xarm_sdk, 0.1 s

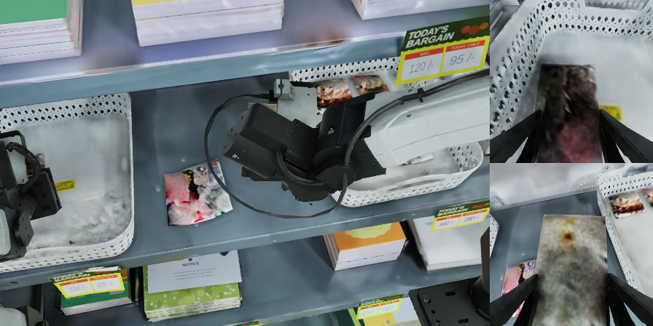R 252 -48 131, 78 0 -62, -10 -99 -13, 71. L 313 347 44, 78 10 -62, 13 -99 0, 60. Camera -205 86 695, 60 -12 -79, -19 -98 0
right.set_servo_cartesian([251.9, -48.3, 130.9, -167.9, -50.5, -15.2])
right.set_gripper_position(611)
left.set_servo_cartesian([312.8, 346.7, 43.6, -179.8, -51.7, 7.3])
left.set_gripper_position(517)

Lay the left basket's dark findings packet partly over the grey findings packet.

right.set_servo_cartesian([251.0, -21.1, 97.3, -173.4, -46.7, -5.2])
right.set_gripper_position(589)
left.set_servo_cartesian([312.8, 346.7, 43.7, -179.8, -51.7, 7.3])
left.set_gripper_position(478)
